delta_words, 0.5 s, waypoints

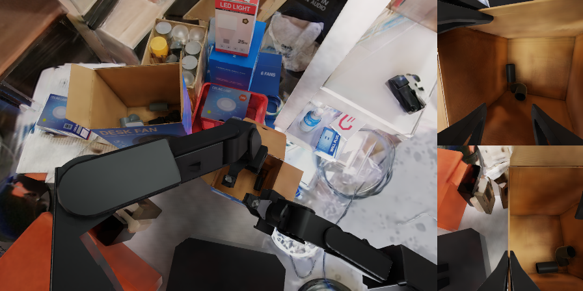R 74 668 28, -62 72 30, 42 -1 91, 2. L 84 664 126, 23 93 -30, -85 34 40, 49. Camera 976, 0 96 28, 100 0 0

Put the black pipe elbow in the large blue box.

R right 0 close 2 L right 24 down 105 away 17 tipaway 16 ccw 5 tipright 3 open 1
